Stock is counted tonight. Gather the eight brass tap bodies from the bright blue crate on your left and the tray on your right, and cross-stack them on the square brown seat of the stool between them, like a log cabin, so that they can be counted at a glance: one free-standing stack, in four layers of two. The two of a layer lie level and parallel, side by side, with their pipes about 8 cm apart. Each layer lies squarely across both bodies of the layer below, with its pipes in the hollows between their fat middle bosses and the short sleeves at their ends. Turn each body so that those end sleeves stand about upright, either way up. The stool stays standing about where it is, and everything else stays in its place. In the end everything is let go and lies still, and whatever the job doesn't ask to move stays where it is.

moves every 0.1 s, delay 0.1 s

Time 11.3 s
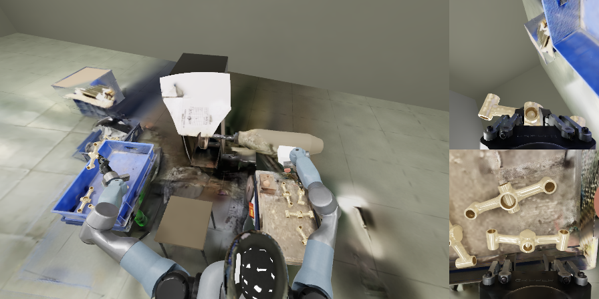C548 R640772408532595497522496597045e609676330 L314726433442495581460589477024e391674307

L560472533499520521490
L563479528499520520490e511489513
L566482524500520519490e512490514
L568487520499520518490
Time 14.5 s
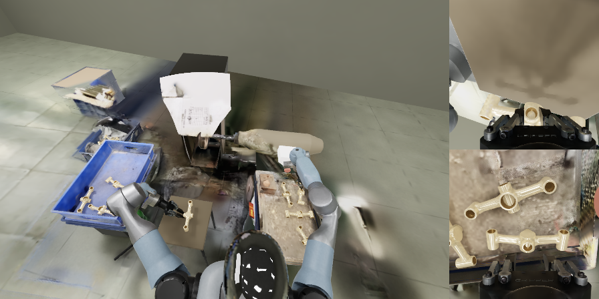C548 R640772408532595497522496597045e609676330 L448784361574561472506536593024e410666327

L502500506
L502497506
L501498504
L501498504
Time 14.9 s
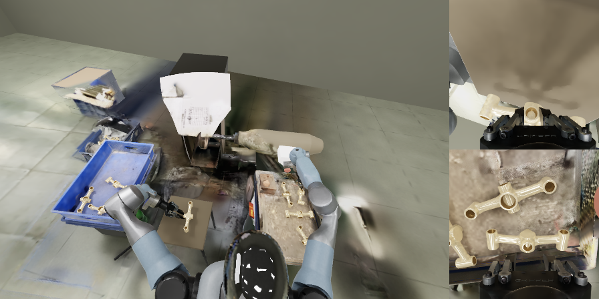C548 R640772408532595497522496597045e609676330 L448786361574561472506536593024e408668326

L502498504
L501498503
L501499502
hold
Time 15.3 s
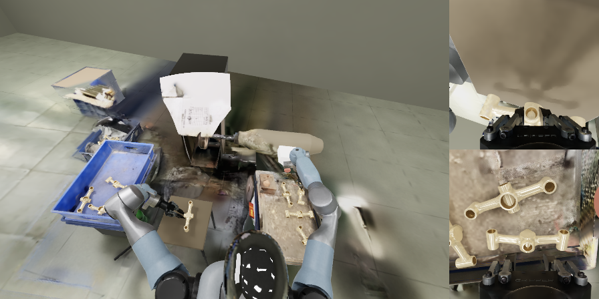C548 R640772408532595497522496597045e609676330 L448786362575561473505535593024e408669326

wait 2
R502510499 L499507501
R505520498500501501500 L498514500
R507527495 L498517498e491520496
R509527496 L499516498e488521493
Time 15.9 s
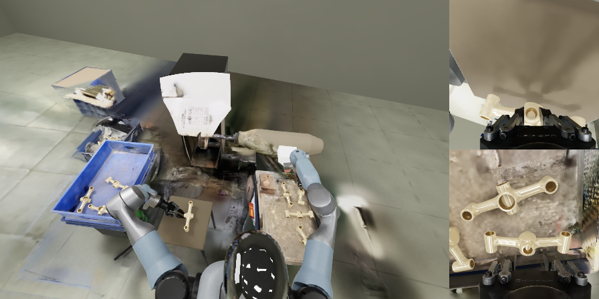C548 R641777407531595497523495597045e609679330 L448789362574561473506535594024e408671327

R508523497 L501508502
R507519497e494513503 L500503500
R503511499e493507503 L499502499e490508491
R504504499 L499502498e487510488
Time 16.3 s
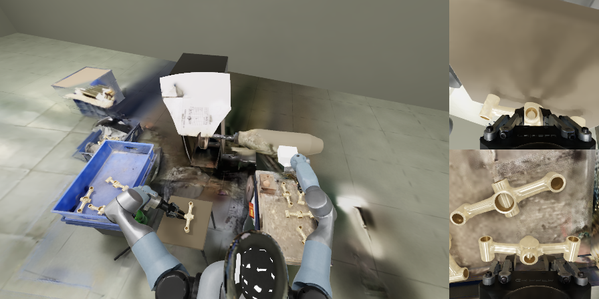C548 R643785406531595497523496597045e608684330 L448792362574561473506535594024e405675325

R502501500499500499460
R501501500499500500460
R500502499500500500468 L499501498
R501501499500500500476
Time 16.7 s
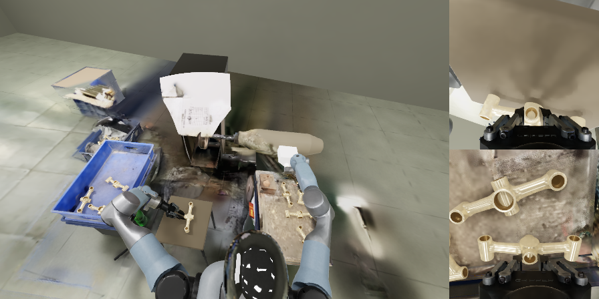C548 R644785406531595496523496597025e607685331 L448792362575561473505535594024e403676322

R501501499500500500476
R501501499500500500476
hold
hold
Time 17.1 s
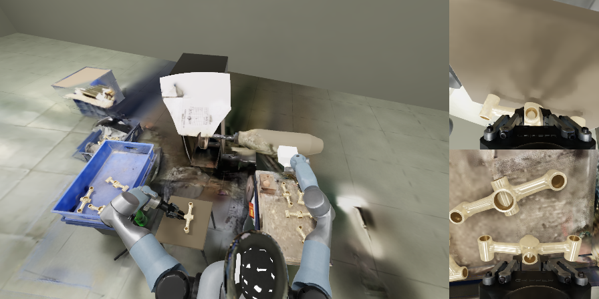C548 R644785406531595496523496597025e607684331 L448792362575561473505535594024e402677322

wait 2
R499489499 L500501500
R497476498 L500502500
R491459498 L500502500500500499515e493509493
R487448499501500501490 L500501501500500499515e491510491
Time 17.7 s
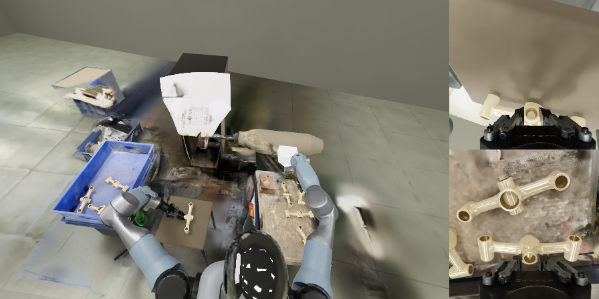C548 R643781405531595495523497597025e609680329 L448793362575561473506535593024e402677321

R474448495502499505490 L499500502500500500513
R464451491502499508490 L498501500
R459462490501498509490e508459485 L491492500
R460471492502498508490e503465487 L485483502e488499485
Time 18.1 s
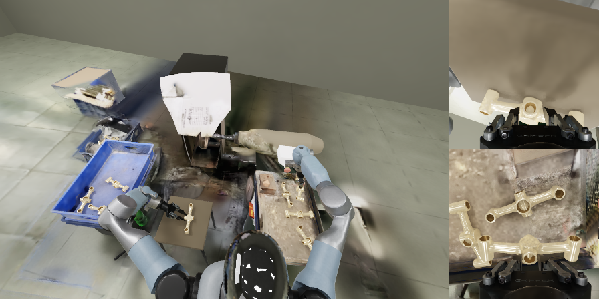C548 R632763402523597497524498597025e615664324 L448792362575560473506535593038e399679319

R462477489502498507490 L478474507498495501516e482495477
R457478487502499510490 L477468511498490500516
R444480485502498513490 L469459512494481501511
R436480484503497515490e510478482 L463453512490474502500
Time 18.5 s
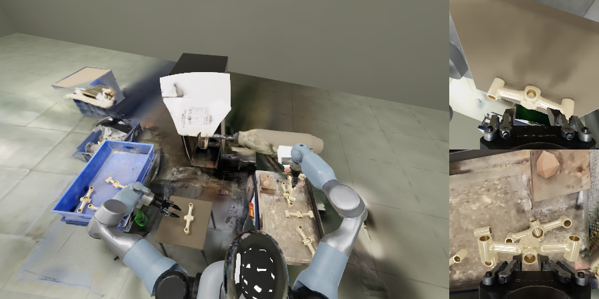C548 R614755397509600499523499597025e618654318 L439780365577560478496539592052e393676309

R430485482503497518490e512482481 L462453512488470501500
R431488480503497518490 L466456513488469500500
R431494478503498519490 L465463513489469499500
R427496478503497520490 L465466515489468498500e482531436
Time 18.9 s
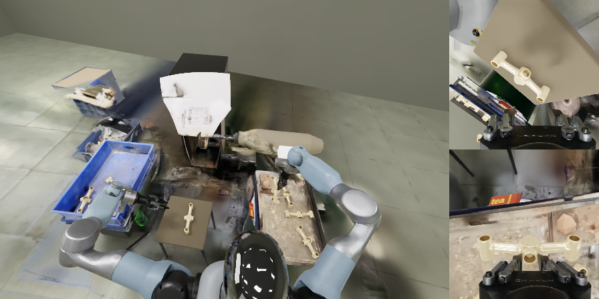C548 R586751390484599504521500598025e624650312 L423763370580560502457555572053e383671288

R426498477503496521490 L465472516489468496500e495491464
R427500476503497522490e515512491 L462474519488465495500e504459484
R427500476503497522490e512513493 L450482515485461495500e508448490
R428500476503496521490 L445490510485461495500e510454490
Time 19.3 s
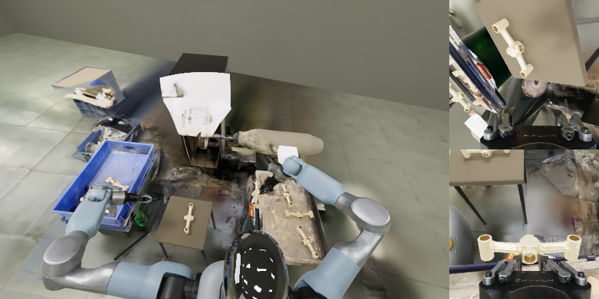C548 R556752382454589508518501598025e631656307 L410752378578556529437567539053e381669274

R427500476503496521490 L452499505486467495500
R426500475503497521490 L460501506488470493500
R427504475503497521490 L460501508489469492500
R428508474503496520490 L460502508490469492500e510476504
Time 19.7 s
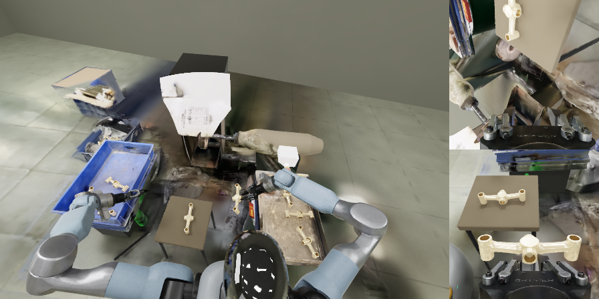C548 R527754374430571510515500599025e634666308 L390749383562556555437577492053e384655271

R430515475502497519490 L461502508491469491500e511476508
R430519476502497519490 L460507506490470491500
R435526477501497517490 L462508506491470490500
R439530479501497515490 L462506508493470489500
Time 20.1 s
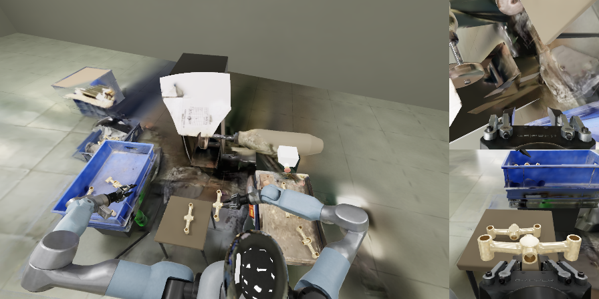C548 R499762365414550510511500599025e630681315 L372748389539556573462582458053e387648273

R449531484502498512490 L463508507495471489500
R457531488501499511490 L463510507496472490500
R469529493501500508490 L465512507496473490500
R479530496501500505490e475516513 L467513509498474490500
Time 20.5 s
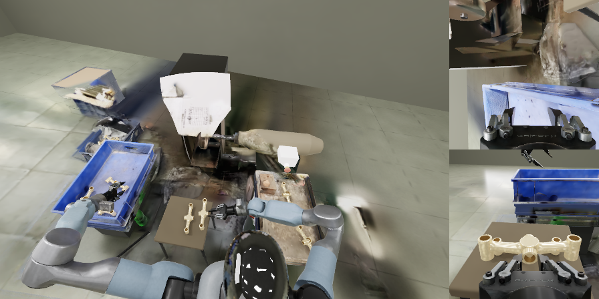C548 R479776358407536508509499600025e620698322 L356750393513556582499583444053e387647274

R490523500500500504490e479503512 L465519510499473490500
R496519501 L463523511500472489500
R499507504 L463529512501472489500e484544496
R497497502e492489507 L463533513502471489500e483557495
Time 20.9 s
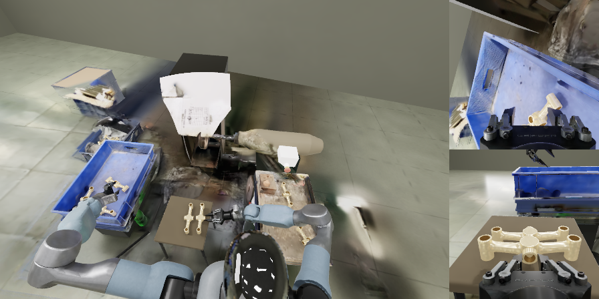C548 R476787357406533509509500600025e613702326 L341759397488557581535579450053e384657274

R496492501e491484509 L466534515504473489500
R497492501 L467533517504476491500
R498493501 L472531515503482493500
R497493501 L479523518505486493500
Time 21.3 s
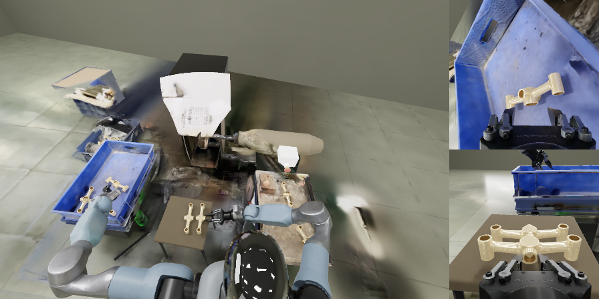C548 R476788358406533509509500600025e610699328 L327775402466558574560574469053e379688272

R497495500e491487507 L484513518504492497500
R498496500e490485508 L489513515502497499500
L493508507
L497503501
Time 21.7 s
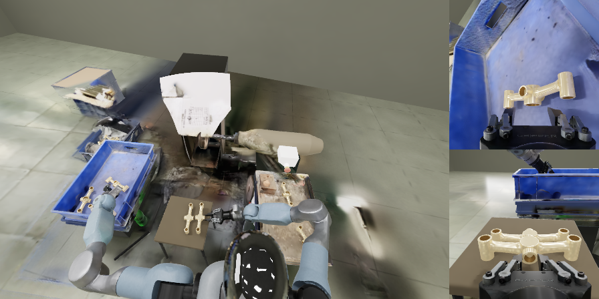C548 R475786357405532508509500600025e608697329 L322782408462557573565572478053e383709275

hold
hold
hold
hold
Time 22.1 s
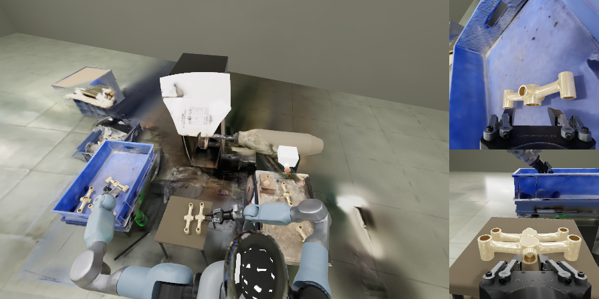C548 R475786358406532509509500600025e608696329 L322782408462557573565572478053e383710276

hold
hold
hold
R504507501 L497508506
R507513503500499499490 L495514513
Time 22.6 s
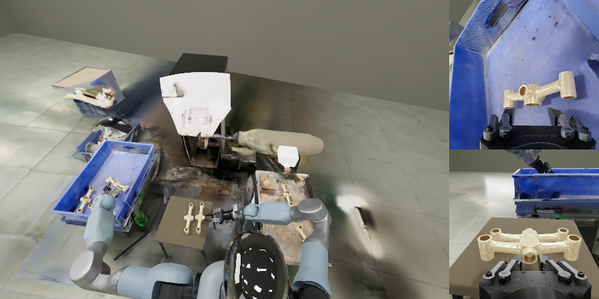C548 R475786358405531509509500600025e608696329 L321782409462557573565573478053e384711277

R507518503 L494518517
R504517502 L492516518
R501510500e492499504 L491512514501500499500
R501505499e492494505 L492510512
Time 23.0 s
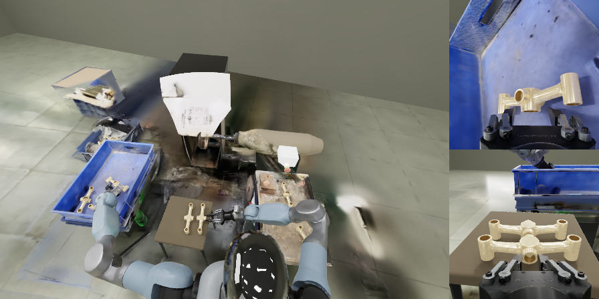C548 R477791358406532508508500600025e607698330 L319789415462557573565573477053e388717286

R501501502 L493505506
R502501503 L498503504
L500501502500499500460
L501501501500500499460
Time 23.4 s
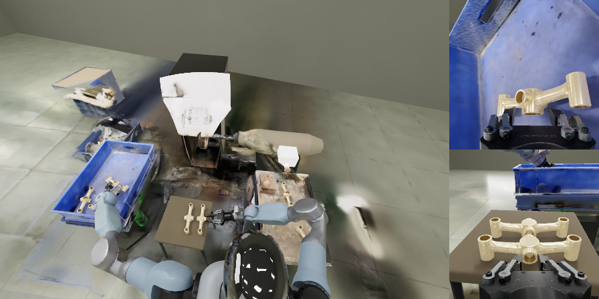C548 R477792358406532508508500600025e605697331 L317791417462557573565572477048e391719291

L502500502500500500460
L501500502501500500467
L501500502501500500467
L501500501500500500467
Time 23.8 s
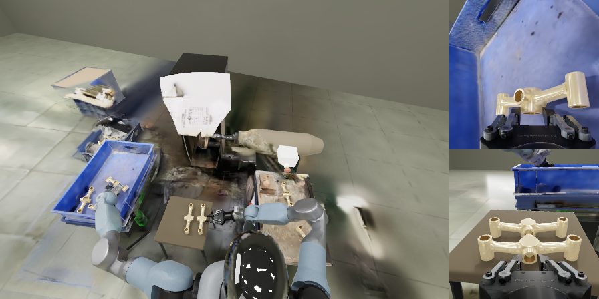C548 R477792358406532508508500600025e605697331 L317791417462557573565572478034e391719291

hold
hold
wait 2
R500501499 L501488500
R500502500 L501476500
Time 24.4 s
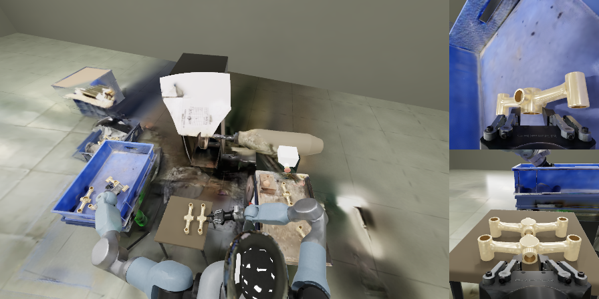C548 R477792358406532508508500600025e605697331 L318791417462557573566572477034e391719291

R500502500500500500514 L499454502
R500501500500500500514 L497439503
R500501500500500499512 L503427503503503504490
R502504499 L509424501504507506490
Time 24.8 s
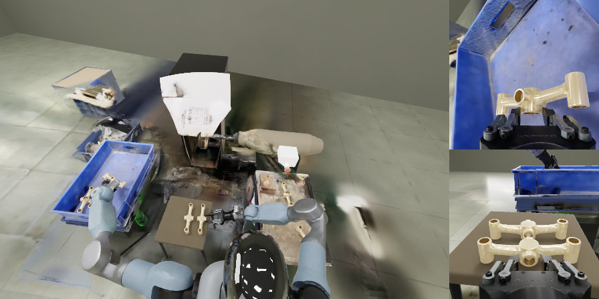C548 R477792358405531508508499600036e605697331 L318775416462558572565572477034e386710285

R509495499500500499539 L526430496505513512490
R517487498500500499538 L539438491505517517490
R529478502500503499527 L557463488503520520490
R520485500499502499509 L542489491501514513490
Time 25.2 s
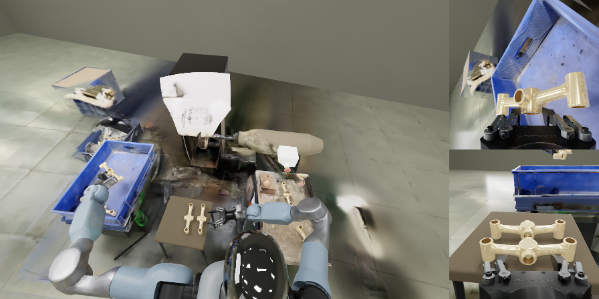C548 R482788359406532509509499600070e609693329 L328747414466544583547584474034e379686272

R523484500499503498500 L546503484499514513490e512439506
R540474504497508497500 L551496482504518518490e513446504
R559466512496514496500 L563488484505522522490
R563469512496516496500 L561501480504521521490
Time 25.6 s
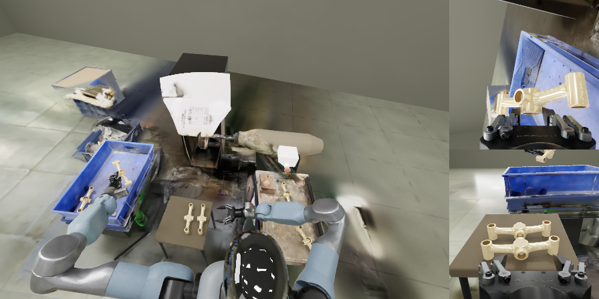C548 R496779362408536517519502598075e621683322 L348744409478533592517594470034e383658272

R563473511495518495500 L559500481505522521490
R567481513495520494500 L557499482506523522490
R567484513495521495500 L556500482506523523490
R568491513494522494500 L556500483506523523490
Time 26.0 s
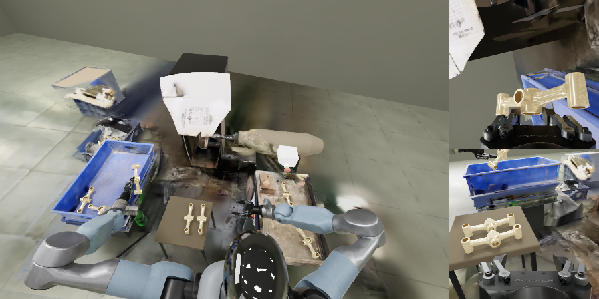C548 R523769369419544539546506589075e639672303 L373745401501523597477595478034e386651274

R568494514494523494500e529497447 L556500483507524523490
R568495514494523494500e525502449 L555500483507524523490e502498506
R569495515494523494500 L555501483507523523490
R568494516494523494500 L556499484507523523490
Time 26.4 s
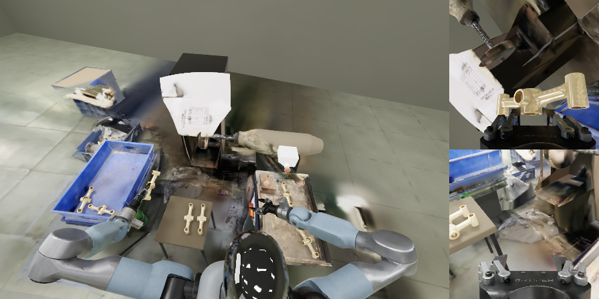C548 R552768376441556559574508567075e650669283 L397746394529519594441581501034e387650278

R569497516494523494500 L558499485507523523490
R569499516495522494500 L560501485507524523490
R571501516495521494500 L561505483507524523490e505493507
R571506516495520494500 L562510483507524523490e503497506
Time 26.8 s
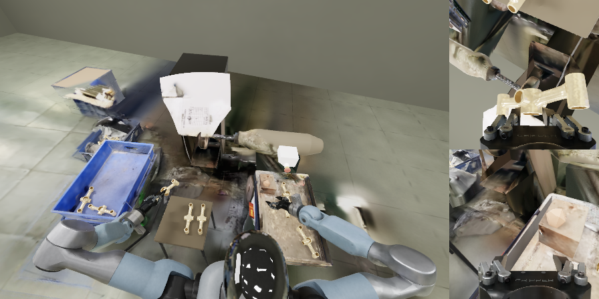C548 R581767383468565569592505538075e654670271 L421748386552526581423555532034e389647283

R571510517496518494500 L563511484508523521490
R562516516496515496500e501506502 L563517485507521519490
R556520516497513497500e499506508 L561523484506519518490e497511508
R540525516497509497500 L552525487505515514490
